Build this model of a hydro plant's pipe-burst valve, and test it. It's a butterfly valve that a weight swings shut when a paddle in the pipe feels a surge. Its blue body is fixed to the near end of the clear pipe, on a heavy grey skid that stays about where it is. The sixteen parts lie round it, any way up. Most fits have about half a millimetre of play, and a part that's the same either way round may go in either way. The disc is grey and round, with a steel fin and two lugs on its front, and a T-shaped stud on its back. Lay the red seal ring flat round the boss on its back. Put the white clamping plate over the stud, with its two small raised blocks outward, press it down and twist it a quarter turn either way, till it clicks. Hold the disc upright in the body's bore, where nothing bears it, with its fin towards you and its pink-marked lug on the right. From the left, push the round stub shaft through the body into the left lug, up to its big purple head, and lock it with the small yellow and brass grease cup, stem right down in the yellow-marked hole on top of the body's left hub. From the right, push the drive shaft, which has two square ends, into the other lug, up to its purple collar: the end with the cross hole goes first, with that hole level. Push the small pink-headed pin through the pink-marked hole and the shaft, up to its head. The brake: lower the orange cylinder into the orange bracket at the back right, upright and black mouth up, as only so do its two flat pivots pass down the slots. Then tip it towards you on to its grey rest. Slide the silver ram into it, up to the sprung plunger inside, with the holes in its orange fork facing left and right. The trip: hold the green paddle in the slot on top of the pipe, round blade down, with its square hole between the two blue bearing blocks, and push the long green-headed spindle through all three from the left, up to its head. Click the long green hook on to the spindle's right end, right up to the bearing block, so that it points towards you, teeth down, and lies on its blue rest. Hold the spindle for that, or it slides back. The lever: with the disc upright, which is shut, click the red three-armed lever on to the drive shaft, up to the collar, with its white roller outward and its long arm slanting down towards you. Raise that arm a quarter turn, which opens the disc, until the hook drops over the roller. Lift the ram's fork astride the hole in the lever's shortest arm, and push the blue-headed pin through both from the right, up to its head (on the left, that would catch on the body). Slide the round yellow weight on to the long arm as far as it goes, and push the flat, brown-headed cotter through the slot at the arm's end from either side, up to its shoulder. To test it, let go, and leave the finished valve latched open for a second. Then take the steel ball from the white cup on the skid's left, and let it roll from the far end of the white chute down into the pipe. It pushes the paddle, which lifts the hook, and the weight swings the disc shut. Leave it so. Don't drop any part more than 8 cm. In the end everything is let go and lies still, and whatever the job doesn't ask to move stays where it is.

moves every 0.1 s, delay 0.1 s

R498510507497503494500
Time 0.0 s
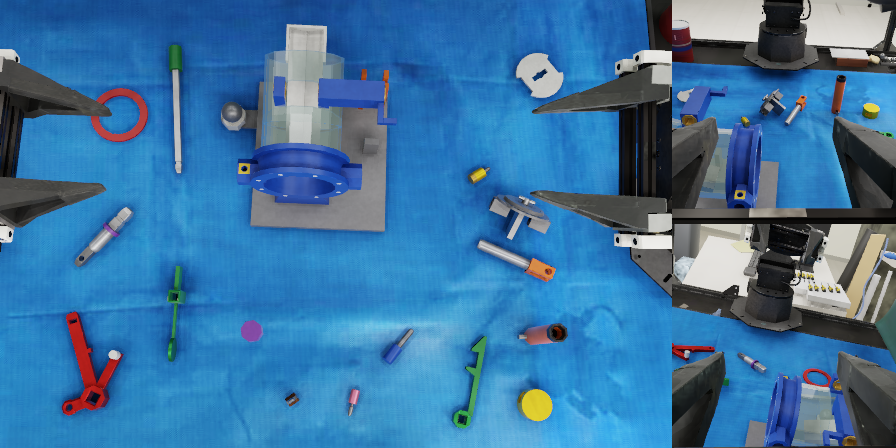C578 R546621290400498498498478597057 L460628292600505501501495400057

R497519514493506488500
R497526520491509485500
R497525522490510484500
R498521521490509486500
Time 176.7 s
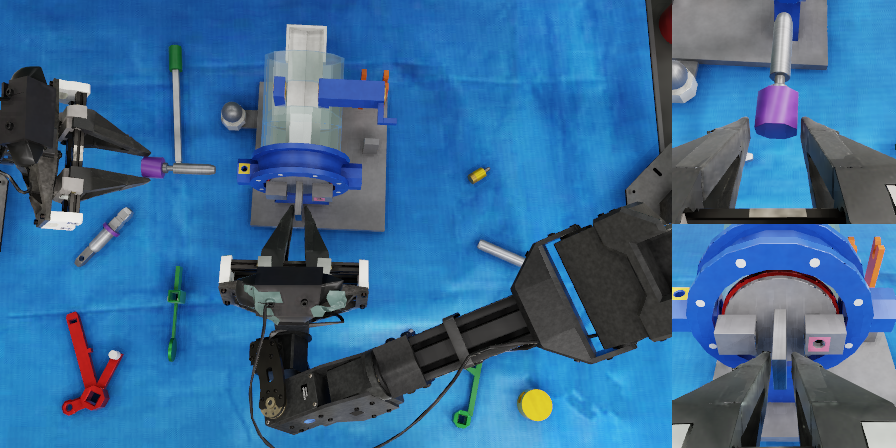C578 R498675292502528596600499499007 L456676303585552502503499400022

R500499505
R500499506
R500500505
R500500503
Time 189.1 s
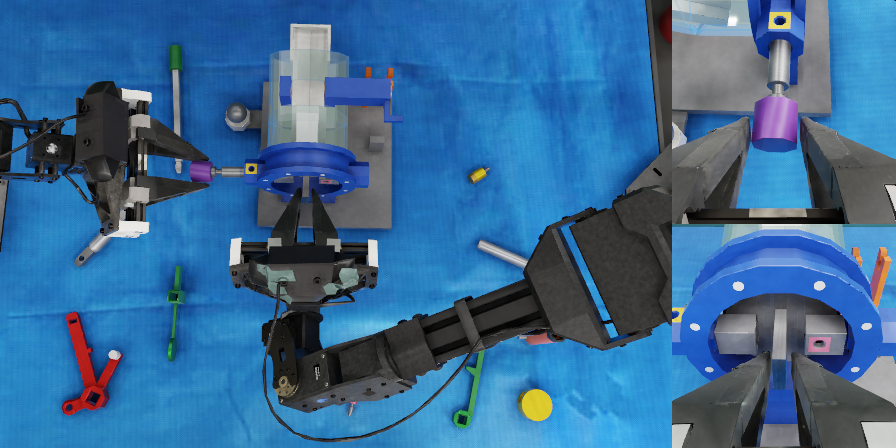C578 R500675297499527596600500501007 L472677302585552505504503400021

L497499500
L497500500
R499498500
hold
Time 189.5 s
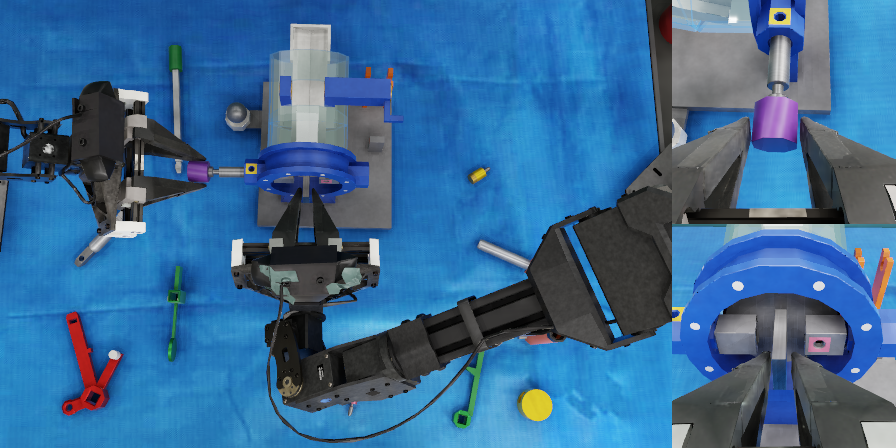C578 R500675297498527596600500502007 L471677302586551505504503400021

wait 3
L502499501
R499498500501500501494 L503499501
L504499501
L505499501
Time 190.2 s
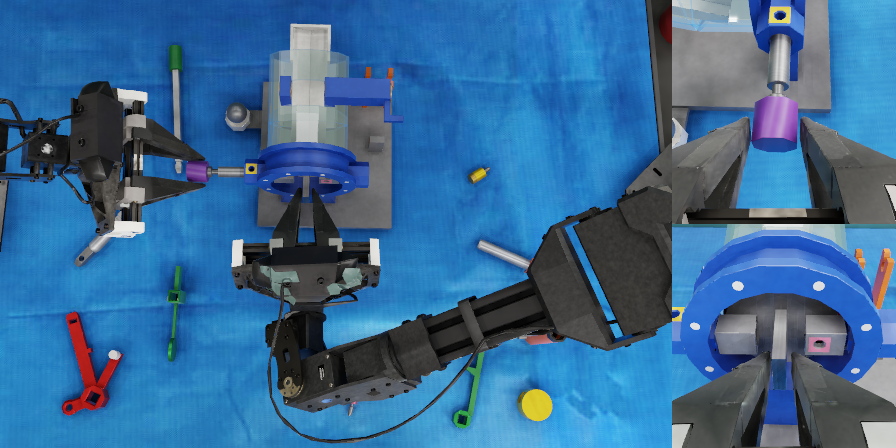C578 R500675297497527596600500503007 L471677302586551505504503400021

L507498501
L508499501
L507499501
L506499501
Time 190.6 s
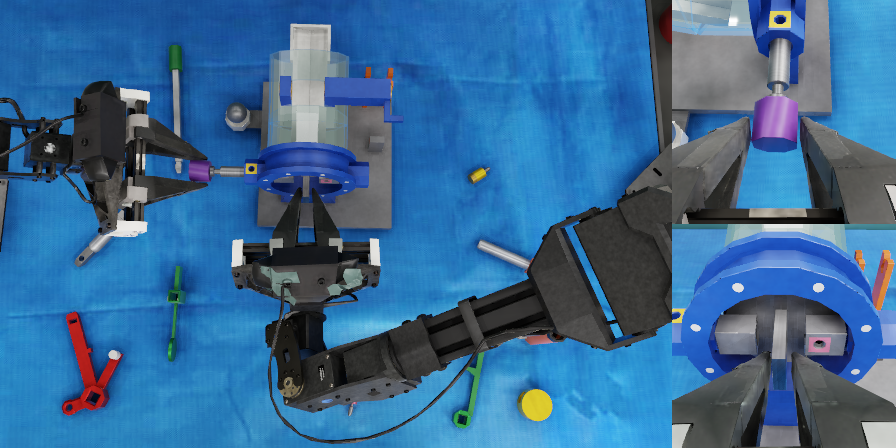C578 R500675297497526596600500503007 L472677302586552505503504400021

L505499501
L504500501
L504499501
L504499501
L504499501
L503499500
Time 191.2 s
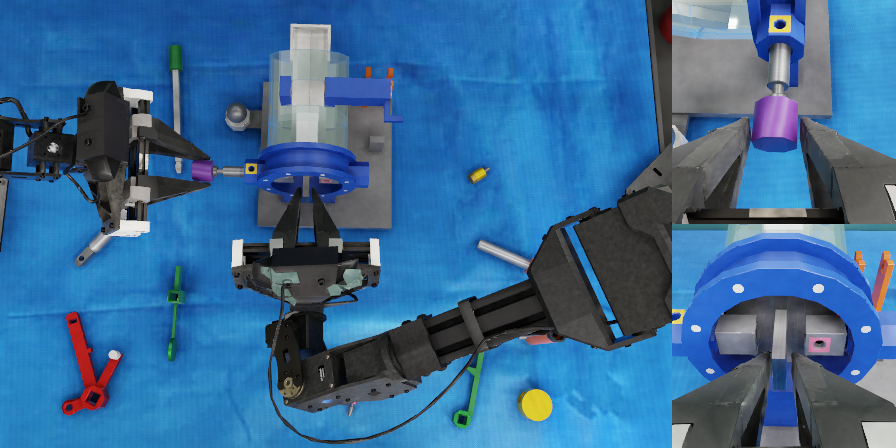C578 R500675297497526597600500503007 L473677302586551505503504400021

L501499500
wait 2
L502499500
L504500500
L505500500
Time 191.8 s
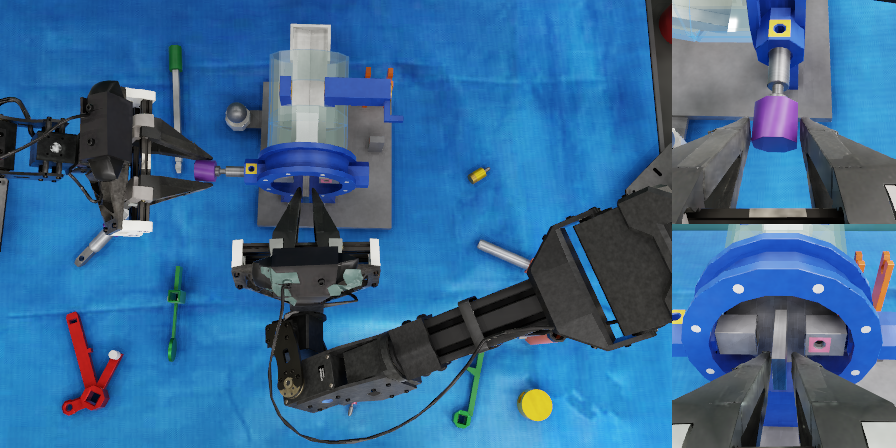C578 R500675297497526597600500503007 L474677302586552505503504400021

L506500500
L506500501
L506500501500500499490
L503500500
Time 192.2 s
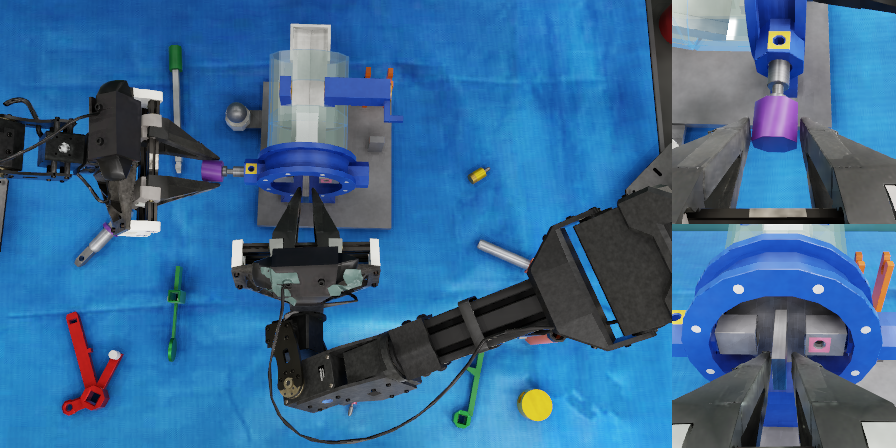C578 R500675297497526597600500503007 L476677302586551505504503400021

hold
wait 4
L502500501
L504500501
L506500500
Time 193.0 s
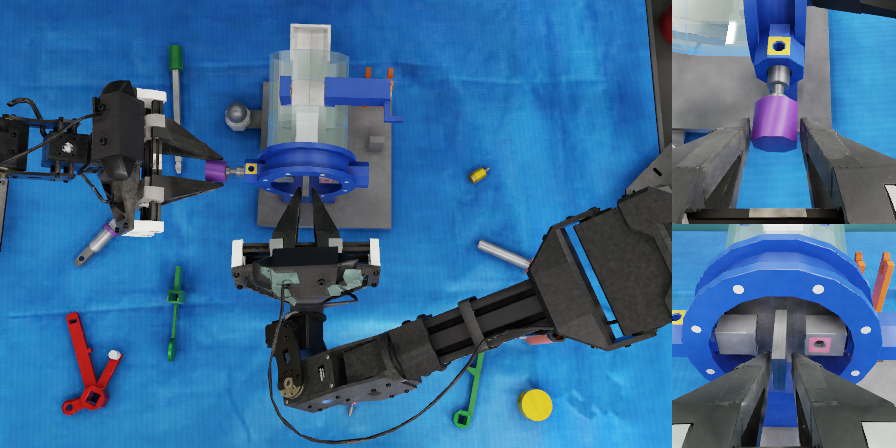C578 R500675297497526597600500503007 L476677302586551505503503400021

L507500500
L505499500
L502499500
hold
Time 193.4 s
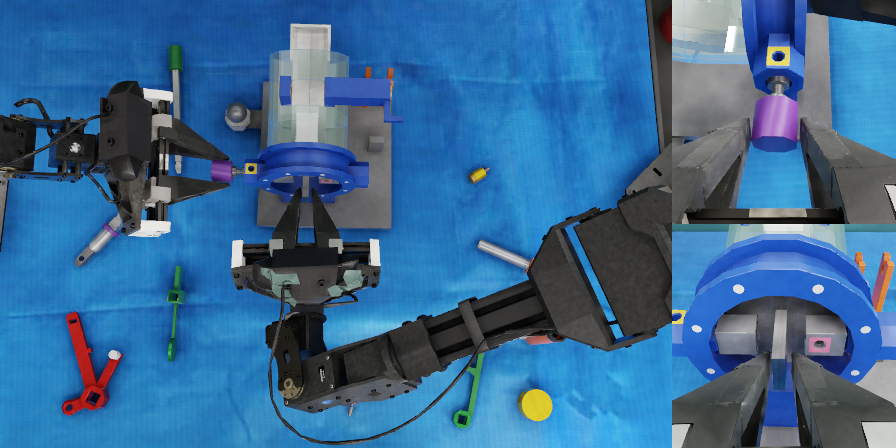C578 R500675297497526597600501503007 L478677302586551505503503400021

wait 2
L503500500
L505499500
L505500500
L506500500
L504499500
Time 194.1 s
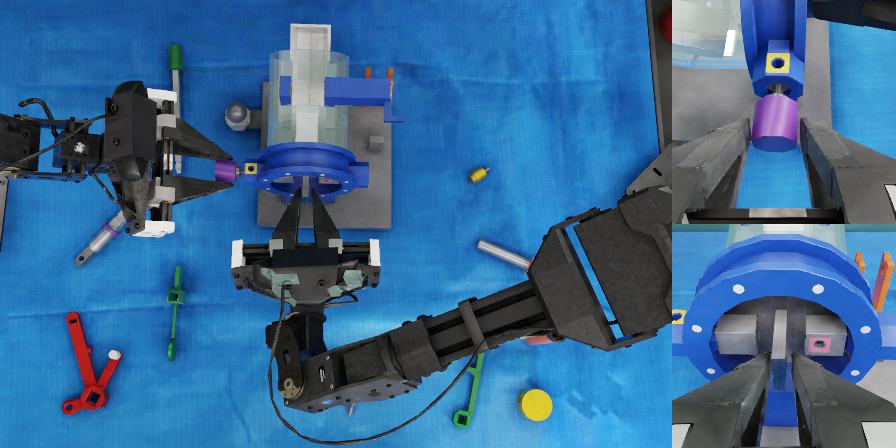C578 R500675297497526597600501503007 L479677302586551505503503400021

L502500500
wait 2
L502500500
L504500500
L504500501
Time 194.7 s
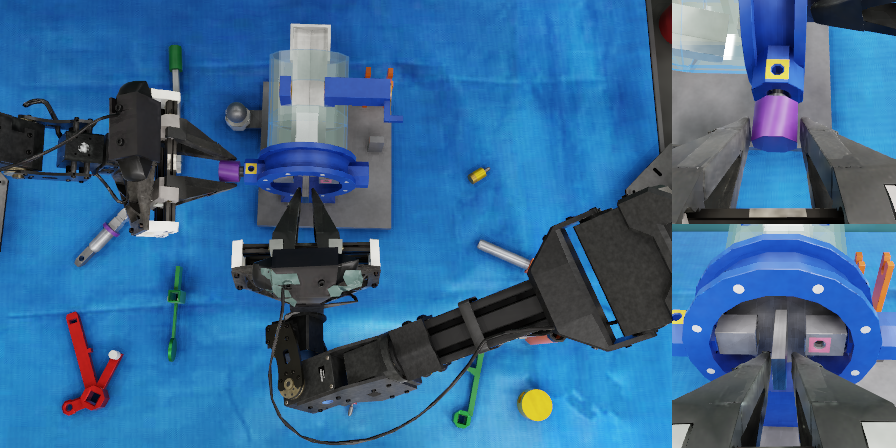C578 R500675297497526597600501503007 L480677302586551505504503400021

L505499500
L504500500
L504499500
L503500500
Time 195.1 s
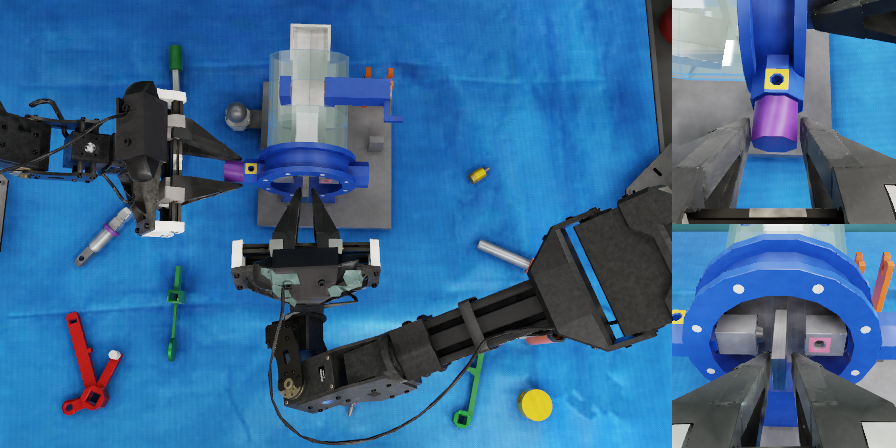C578 R500675297497526597600501503007 L481677302586551505503503400021

L503500500
L503499501
L503499501
L502500501
L503499500
L503499500
L503499500
L503499500
L503499501
L503499501
L503499500
L503499500
R499501500500500500514 L502499500
R499501500500500500508 L501499501
L501499501500500500514
R503504500 L501499501499500500508
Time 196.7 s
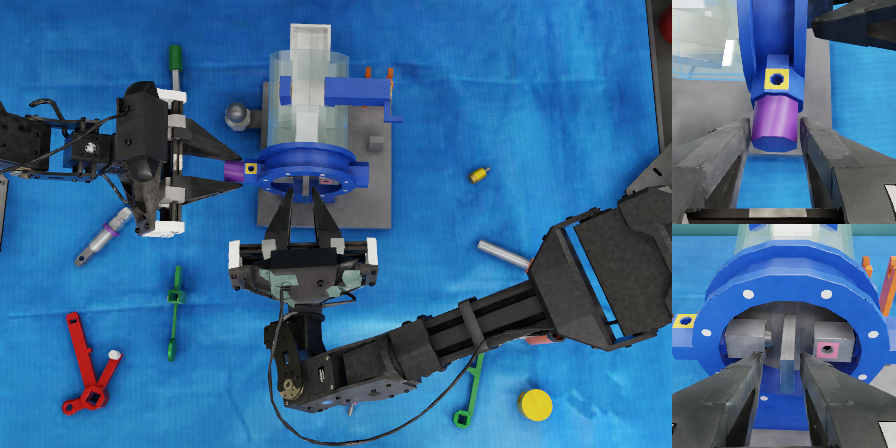C578 R499674297495525597600502504016 L481677302586551505504503400021

R503504500 L501499501500500500506
R503504500 L498502501
R502502500 L498502501
R502503500 L498502500
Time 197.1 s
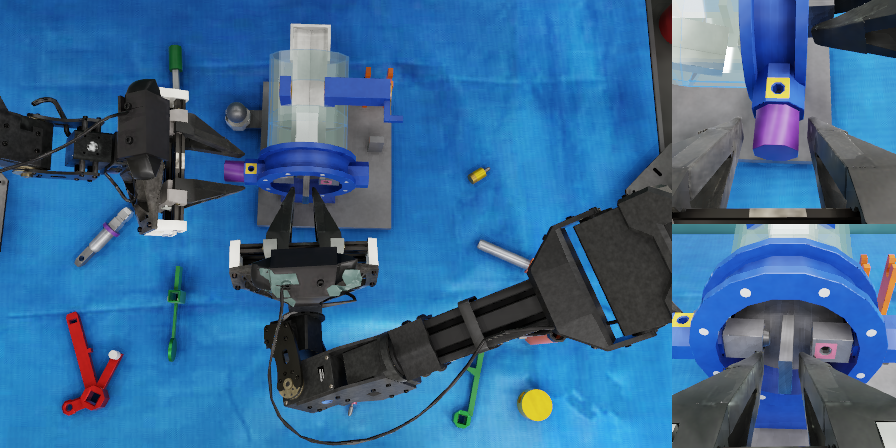C578 R499674297496525597600501504015 L482676302586550504503503400029

R502499489 L498502500
R502496478 L498501500
R501494469 L492498499
R502496463 L487494499
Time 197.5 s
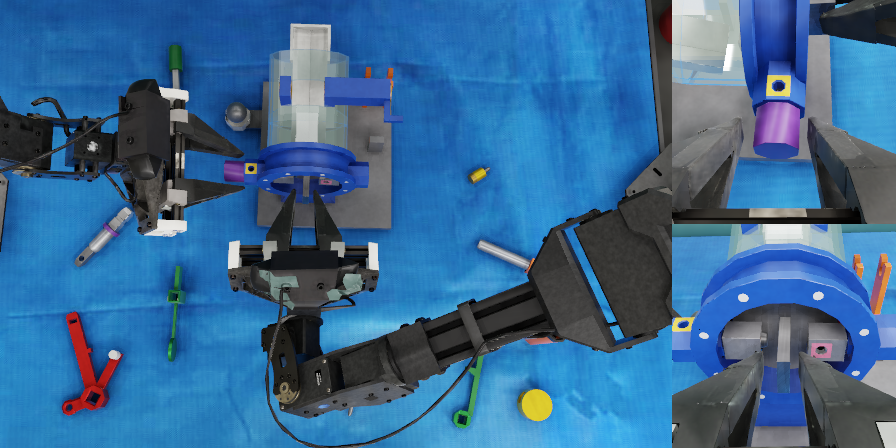C578 R500672294498526597600503501015 L482676302586551505504503400029

R502499473500498498500 L483491499
R502503486 L481490499
R501505495 L491481499499501499500
R501505497 L501472499499502498500
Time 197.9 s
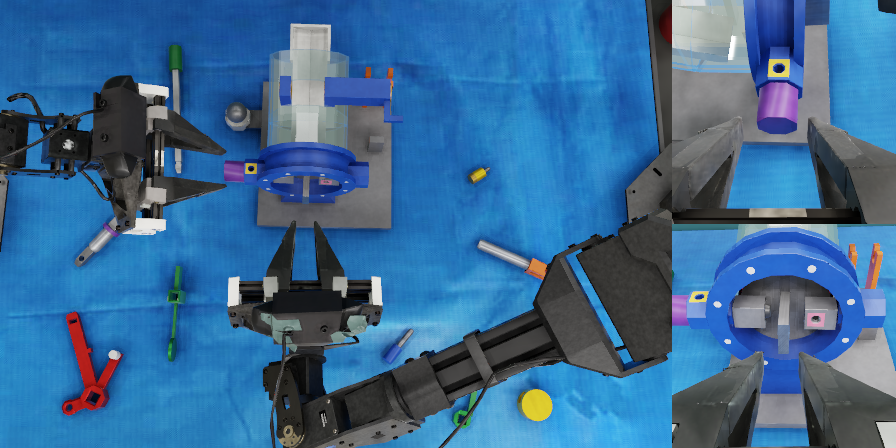C578 R500671286497526596600503503015 L477673302586551504503503400029

R501505497 L509465502501502496500
R500503498 L515460504503502495500
R500502499 L518459506504501494500
L519459507505500493500
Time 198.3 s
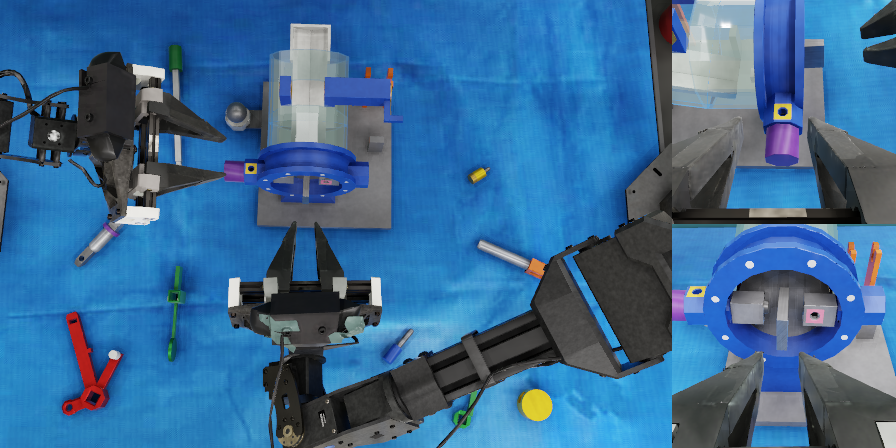C578 R500672286497526597600501503015 L480662302588547503502504400029

L520460507505499492500
L520458506504499492500
L520457506504500492500
L519457506504500492500
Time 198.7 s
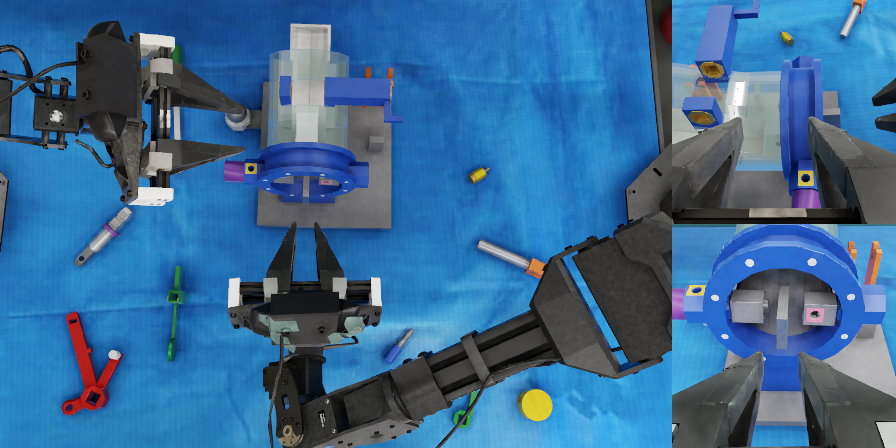C578 R500672286497526597600501503015 L486649305591540506503509400029

L519457505505500491500
L518455505505499491500
L518456505504499491500
L518454504504500491500
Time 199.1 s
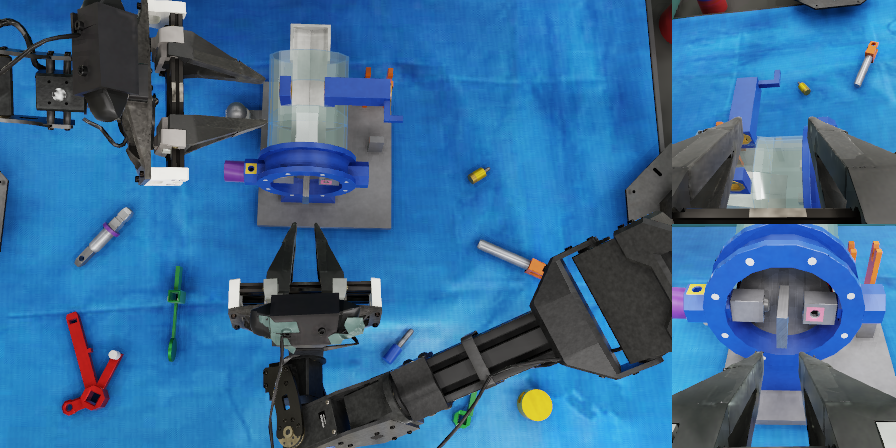C578 R500672286497526597600501503015 L492636307594532509505515401029

L517454503504500491500
L517455503504500492500
L517456503503499492500
L517456503503499492500
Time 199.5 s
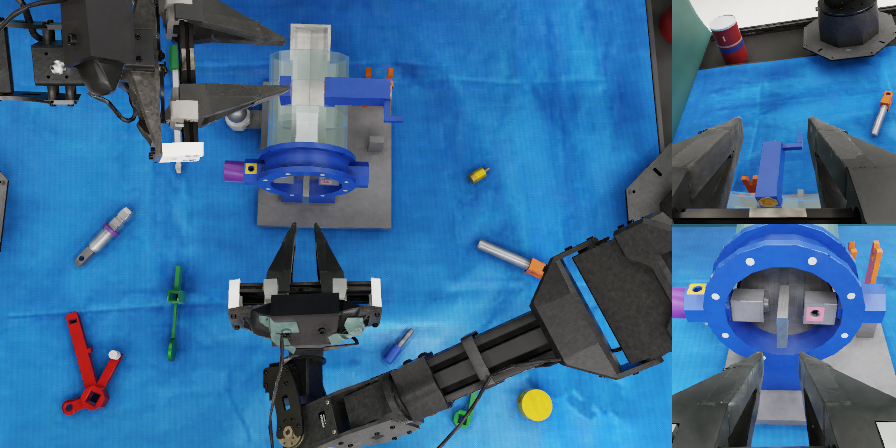C578 R500672286497526597600501503015 L497622309597522511507520402029

L516457501503500492500
L516456500503500492500
L516457499503500492500
L516457498503500493500
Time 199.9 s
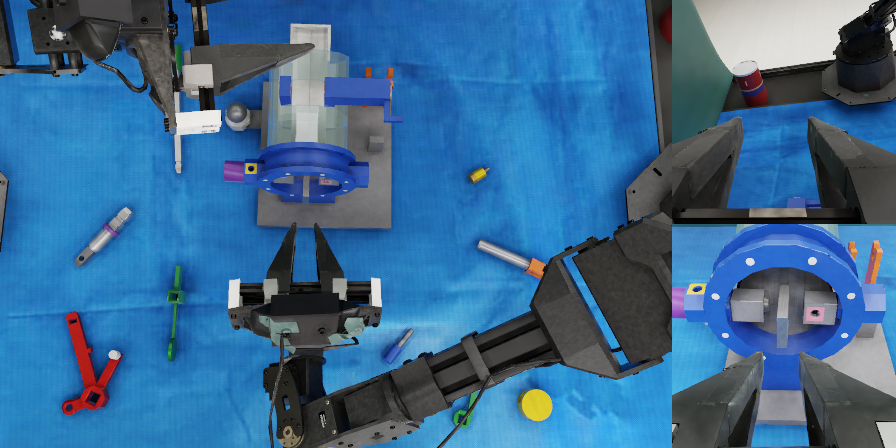C578 R500672286497526597600501503015 L501610311598514513510523403029

L517456497503500493500
L517456497502500493500
L518457497502500493500
L519458498501500494500
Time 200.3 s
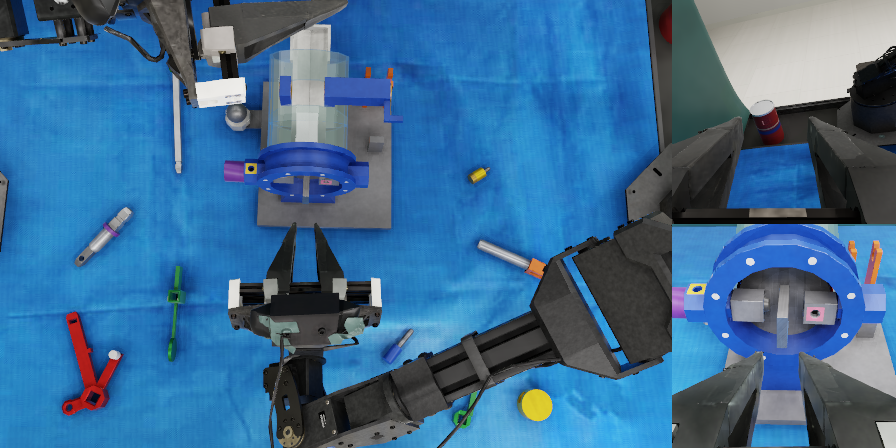C578 R500672286497526597600501503015 L508594312599505515513526404029

L522458497501500495500
L525461498500500496500
L530468498498499498500
L535476498496499500500
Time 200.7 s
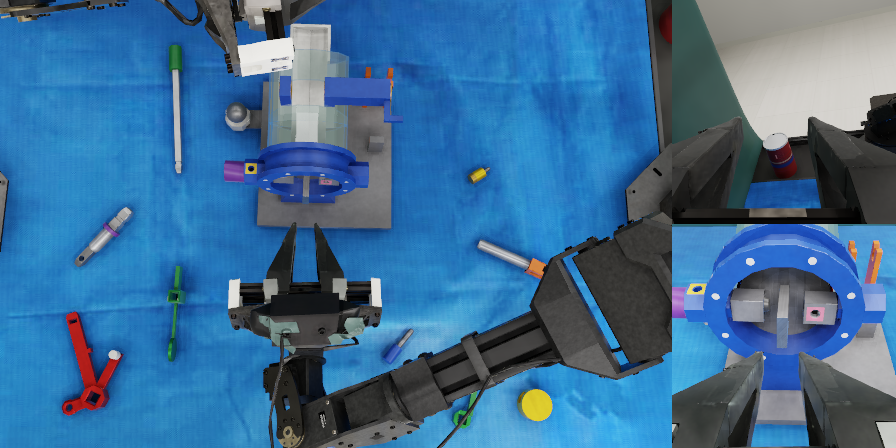C578 R500672286497526597600501503015 L516582313598500518517526405029

L538490497494500503500
L538501496492500505500
L535510495491499506500
L533514494492499506500
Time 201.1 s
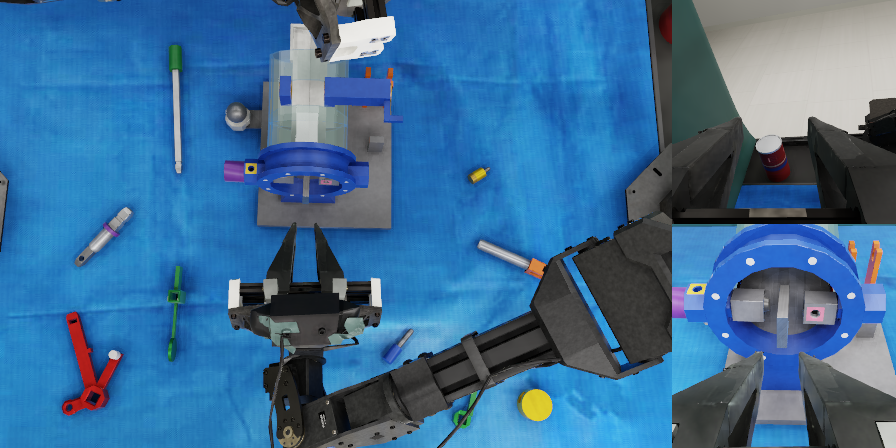C578 R500672286497526597600501503015 L529582315598507519518521404029

L530518493493499507500
L528520493493499507500
L525522494493499507500
L523522493493499506500
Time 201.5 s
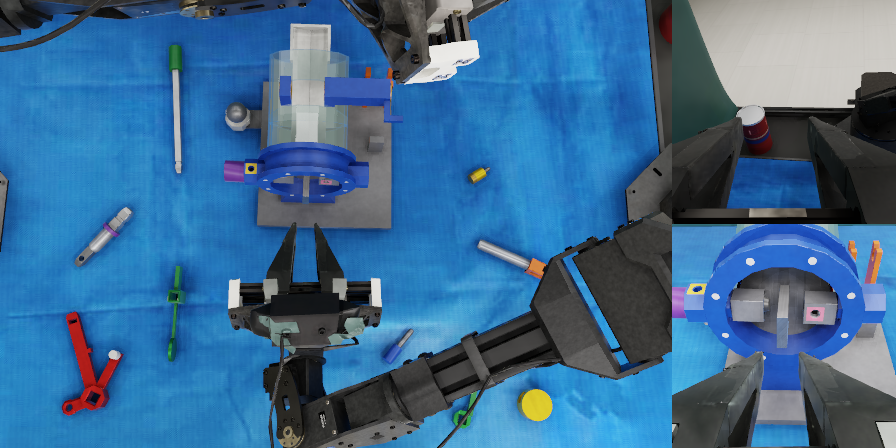C578 R500672286497526597600501503015 L540592315596520521518515403029

L521523493493498506500
L520524492493498506500
L519525491494499507500
L517524491495499507500
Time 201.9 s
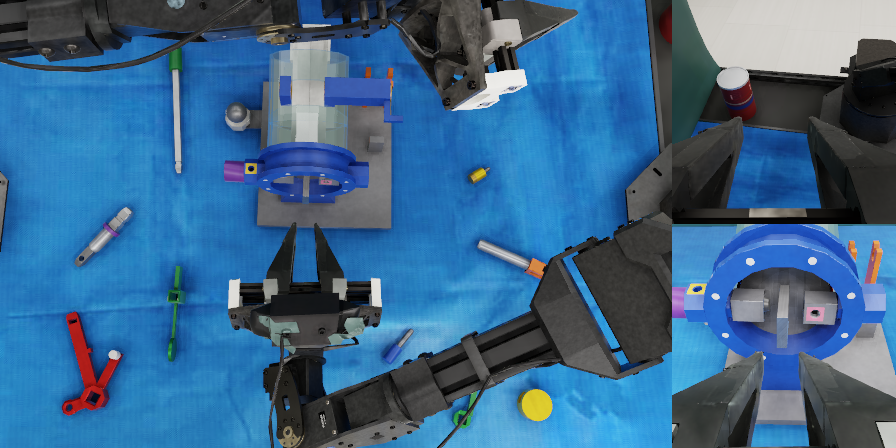C578 R500672286497526597600501503015 L548605315592532522520508402029

L515526492495498507500
L514525492494497506500
L513525491494497506500
L512525491495498506500
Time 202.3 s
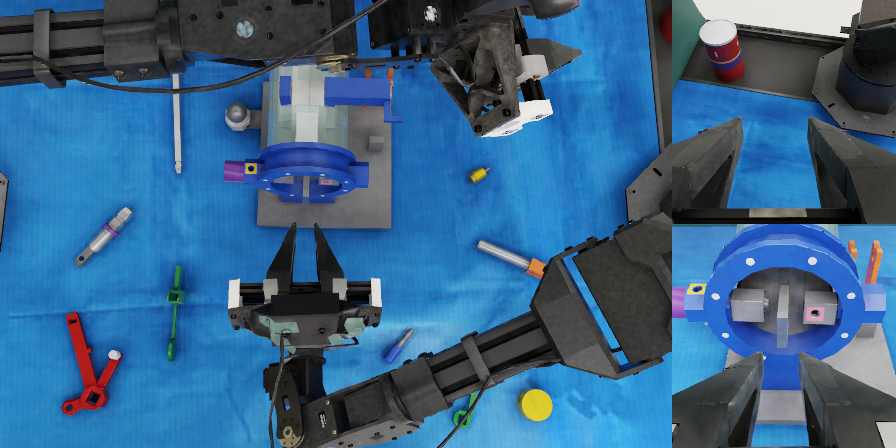C578 R500672286497526597600501503015 L553619314587544522523504403029

L507511492497499503500
L506508491497499502500
L506506492497499502500
L506508492497499502500
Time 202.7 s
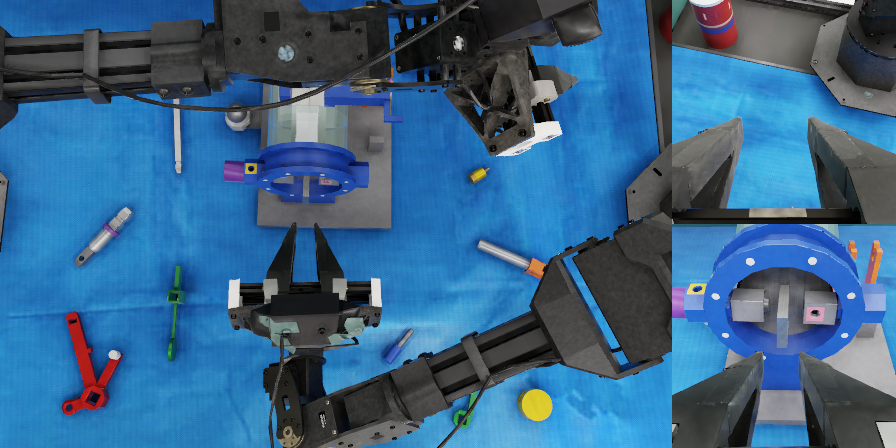C578 R500672286497526597600501503015 L556630313582552523526501403029

L504500493
L503497493498499500500
L503496493
L503497492499499500500
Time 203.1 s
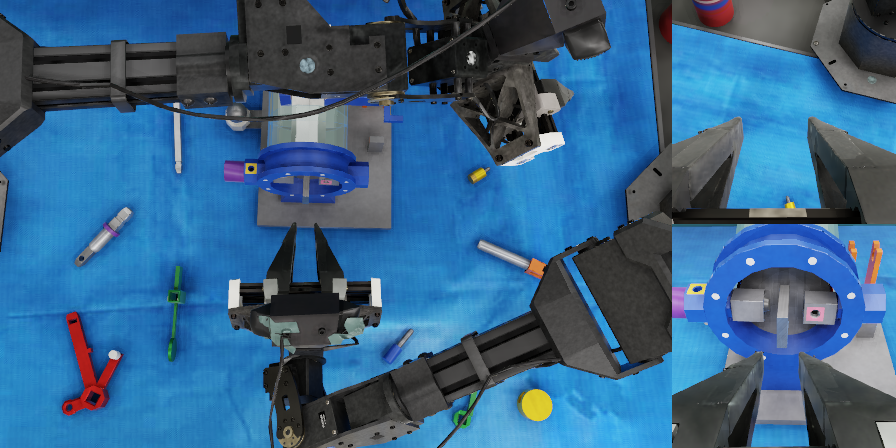C578 R500672286497526597600501503015 L558636313579556523528500404029

L502495492
L502492492499500499500
L502492493
L502493493499500499500
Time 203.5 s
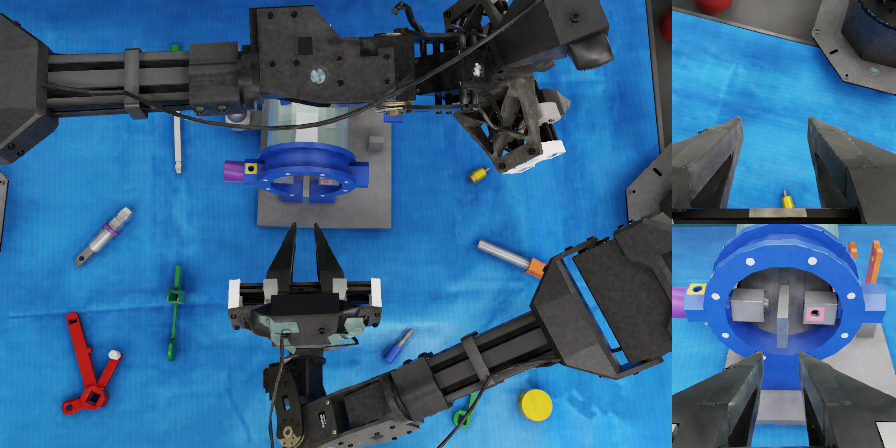C578 R500672286497526597600501503015 L558640313578559523529500404029

L502492494
L502490494
L501486493
L501484493
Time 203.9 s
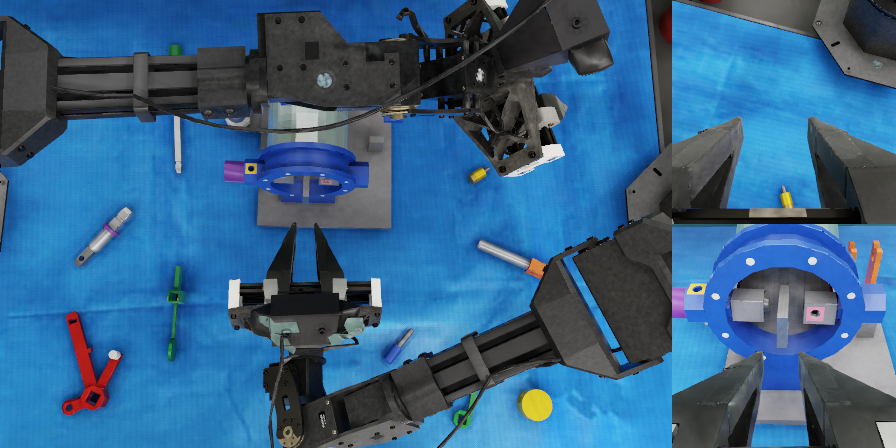C578 R500672286497526597600501503015 L559642313576560523530499404029

L501483493
L501483493
L501483493
L501484495
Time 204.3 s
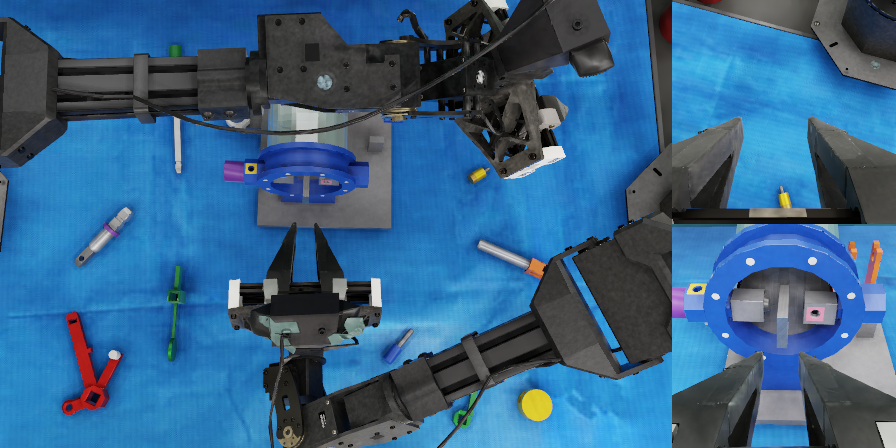C578 R500672286497526597600501503015 L559642312577560523529499404029

L500487497
L499489499
L499490501
L499492501
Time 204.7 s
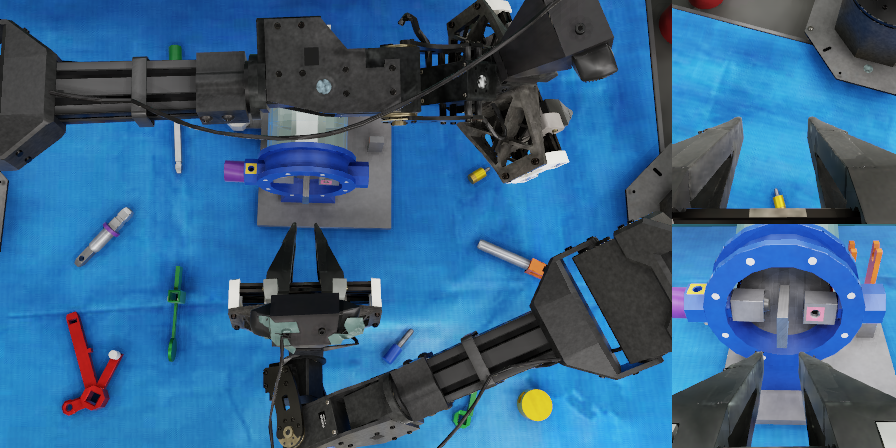C578 R500672286497526597600501503015 L559641311577559523529499404029

L500495501
L500497501
hold
hold
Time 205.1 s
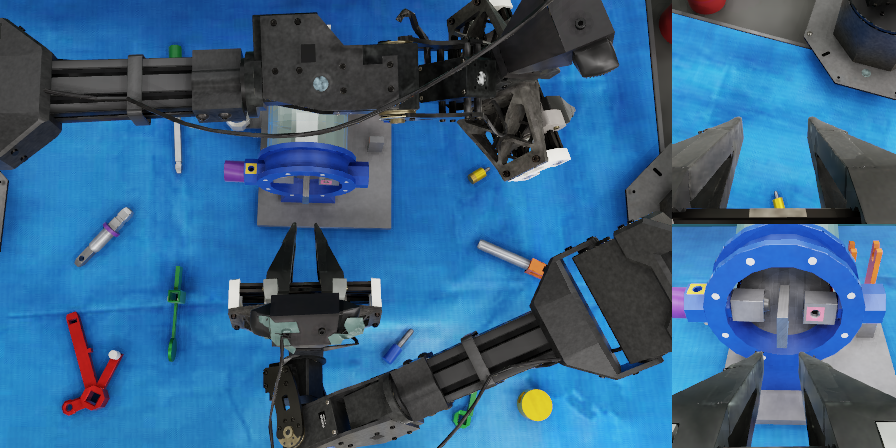C578 R500672286497526597600501503015 L559639311578558523529498404029

hold
L501515499498498504500
L503530499497497507500
L503546497496496510500
L502559495496496512500
L501560493496496512500
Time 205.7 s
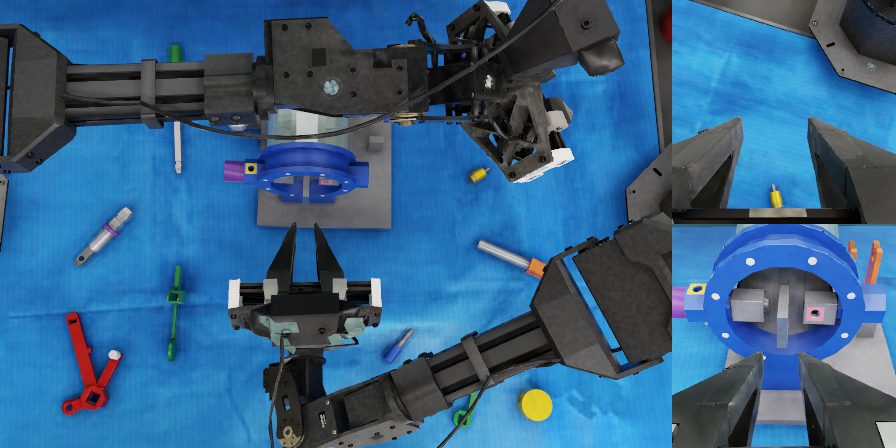C578 R500672286497526597600501503015 L559642311575561524532497405029

L500560493496496513500
L498559495496496513500
L497559495496496513500
L495557495496495512500
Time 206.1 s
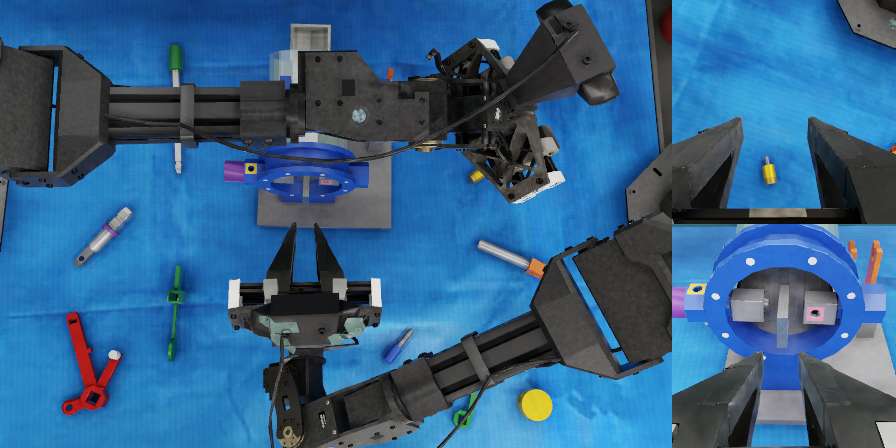C578 R500672286497526597600501503015 L559659310565572524538496408029

L493558495497495512500
L494543495498497509500
L492539496499498509500
L490537497499498508500
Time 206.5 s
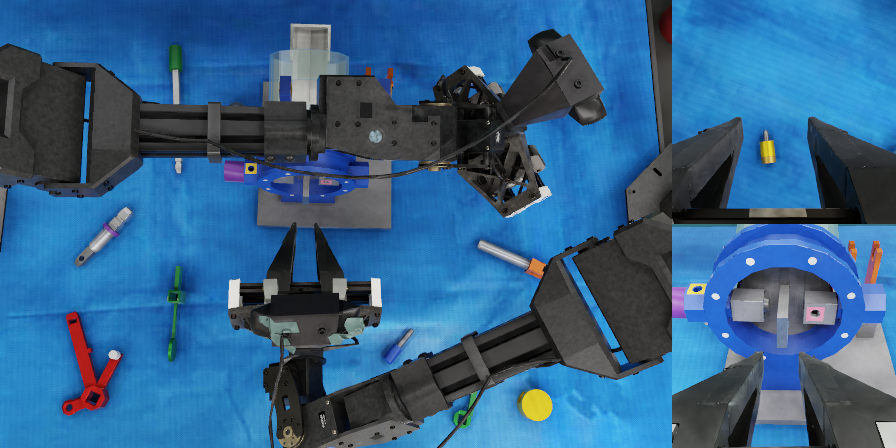C578 R500672286497526597600501503015 L558671309557579524544496410029

L489539498498497508500
L491534498499498508500
L490534498499498508500
L490532498499499507500
